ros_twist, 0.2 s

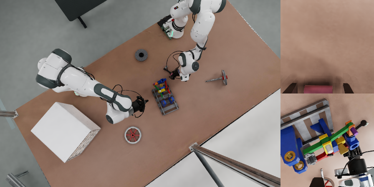R 429 -135 253, 3 79 -61, -86 33 38, 0. L 333 229 17, -26 -22 -94, 41 -90 10, 57. Camera 547 -258 1466, -16 9 -98, 56 83 -1

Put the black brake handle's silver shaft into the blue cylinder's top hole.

right_twist: {linear: {x: 0.000, y: 0.000, z: 0.000}, angular: {x: 0.00, y: 0.00, z: 0.00}}
right_gripper: {position: 0.000}
left_twist: {linear: {x: 0.000, y: 0.000, z: 0.000}, angular: {x: 0.00, y: 0.00, z: 0.00}}
left_gripper: {position: 0.057}
